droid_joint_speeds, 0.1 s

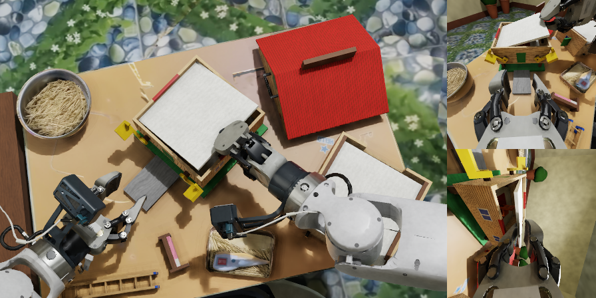R joints -58 -36 6 -116 -131 2 30, 394 -29 121, 73 62 -29, 23 18 96, 13. L joints 38 -33 31 -103 31 16 38, 341 129 85, 62 -74 -26, -77 -64 0, 46. Camera 164 8 949, 25 -4 -97, -14 -99 0

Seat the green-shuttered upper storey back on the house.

[-0.10, 0.32, -0.05, -0.28, -0.08, 0.11, 0.04, 0.91, 0.00, 0.00, 0.00, 0.00, 0.00, 0.00, 0.00, 0.63]
